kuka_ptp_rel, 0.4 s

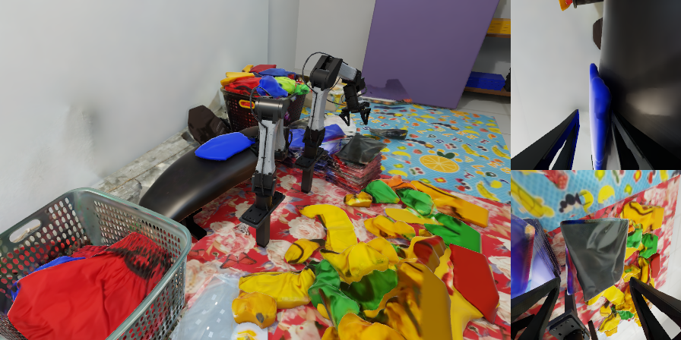R joints -103 91 68 -63 23 2, -127 -484 315, -39 2 -92, -89 26 38, 98. L joints -75 100 20 60 -66 72, 224 -41 302, 98 -15 -14, -14 2 -99, 46. Camera -442 953 957, 45 -70 -56, -84 -54 0

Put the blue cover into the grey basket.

L: PTP_REL {A1 0.00, A2 -2.47, A3 0.52, A4 -3.38, A5 -0.23, A6 -0.34}
L: GRIP(26.1)
